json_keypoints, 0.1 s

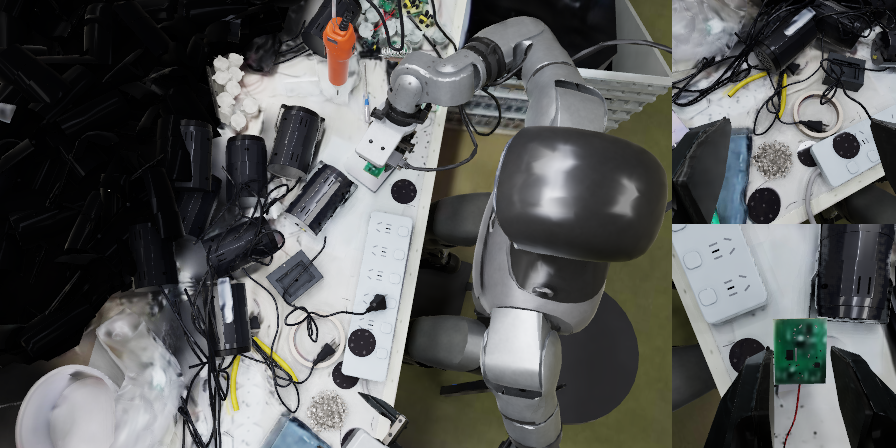R 212 -116 132, 13 44 -89, 96 -27 0, 31. L 159 278 237, 74 -33 -59, -37 -93 6, 80. Camera 190 208 1061, 6 -22 -97, -96 -27 0
{"right": {"points": [196.8, -168.4, 238.6, 187.7, -109.1, 131.6, 236.7, -123.1, 131.8]}, "left": {"points": [70.6, 317.9, 308.1, 140.9, 231.8, 240.6, 177.4, 324.5, 234.3]}}

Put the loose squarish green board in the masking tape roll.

{"right": {"points": [197.0, -169.6, 240.6, 195.3, -112.6, 133.5, 229.4, -122.4, 133.6]}, "left": {"points": [70.6, 317.9, 308.2, 140.9, 231.9, 240.7, 177.4, 324.6, 234.4]}}
